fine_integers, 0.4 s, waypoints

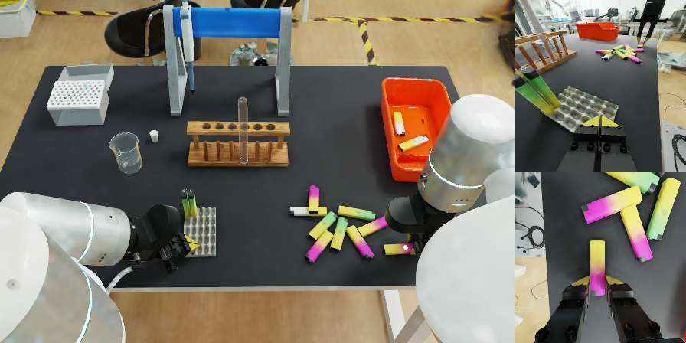R 548 -325 17, 0 -1 -100, 100 2 0, 23. L 550 138 20, 31 -64 -71, -90 -43 -1, 0. Camera 66 24 859, 63 -2 -78, -2 -100 1
54773,-32533,1656,21989,22371,-126,2277,54964,13823,2046,21745,-13873,9116,0

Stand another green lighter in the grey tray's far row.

54932,-32670,1749,21952,22323,-220,3568,54943,13838,2056,21755,-13852,9095,0
